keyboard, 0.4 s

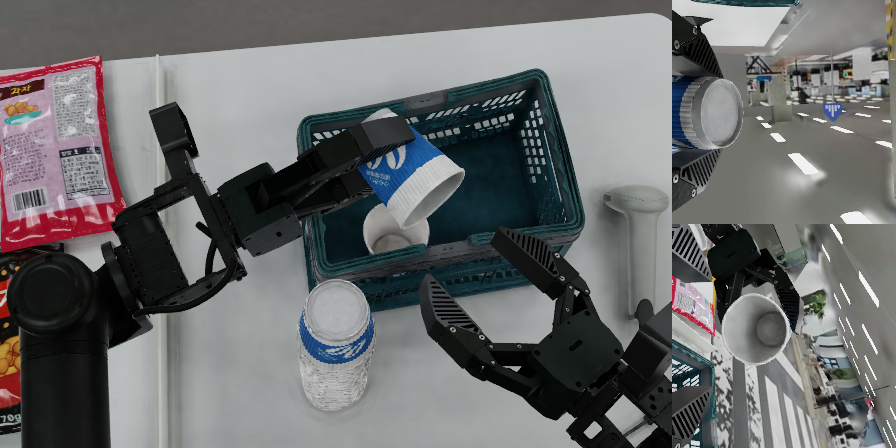R 107 856 291, -64 10 76, 74 33 58, 92. L 65 820 384, 90 -12 42, -9 -99 -9, 62. Camera 1170, 0 94 35, 100 0 0

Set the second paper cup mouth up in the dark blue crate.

R> a3 r14 w22 k1 e3 j5 L> d4 f16 w9 k7 l6 x2
